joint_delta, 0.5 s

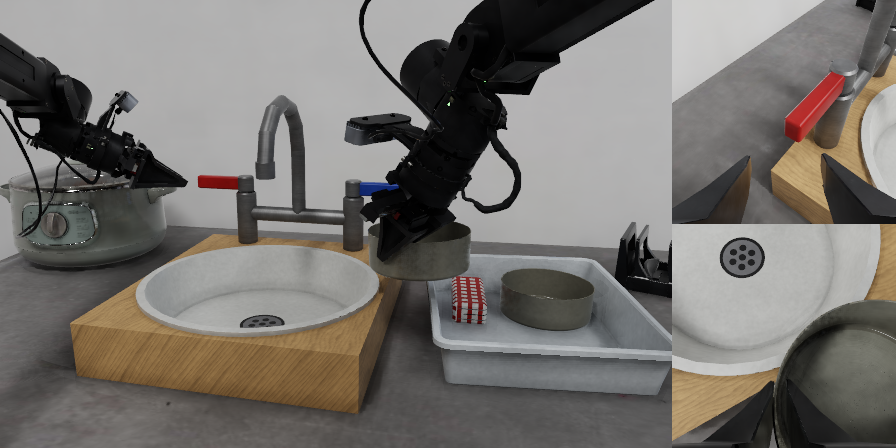R joints 33 102 82 -38 -11 -23, 362 -29 126, 29 43 -85, 85 -53 2, 7. L joints 16 133 120 -42 59 52, 565 309 157, 50 -74 -45, -83 -56 0, 40. Camera -215 -75 311, 95 17 -26, 18 -98 0

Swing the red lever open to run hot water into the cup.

R581805908349388336493 L502510504492505503499
